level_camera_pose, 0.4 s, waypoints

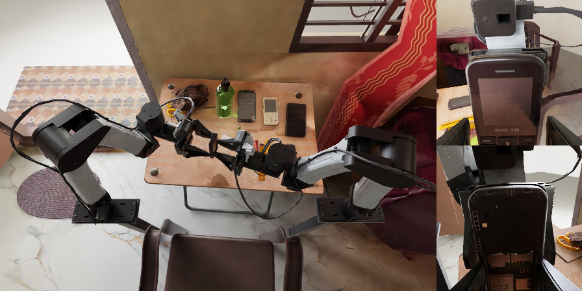R -7 678 306, -93 2 36, 36 3 93, 40. L -33 673 316, 94 1 -34, -34 -1 -94, 58. Camera 843, -1 91 42, 100 1 0
R498669326407502536536503593040 L492668329594501466466499406058

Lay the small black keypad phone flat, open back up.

R504670324407502536536503593031 L482666339598500481481499402058
